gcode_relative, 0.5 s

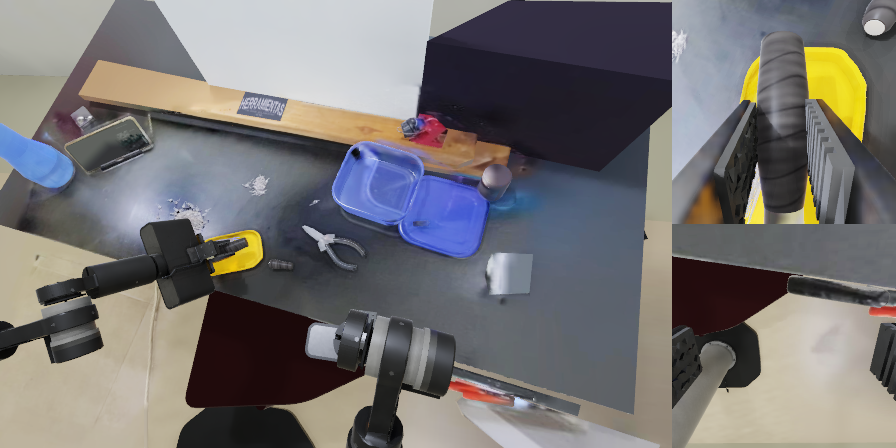R 480 -427 81, -1 1 -100, -1 -100 -1, 80. L 632 -130 55, 46 -37 -80, -84 -46 -27, 19. Camera 469 -465 750, 32 16 -93, 13 -98 -13

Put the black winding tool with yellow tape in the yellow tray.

T2 G91 G1 X3.4 Y1.8 Z-23.6 A0.0 B0.0 C0.0 S0.0
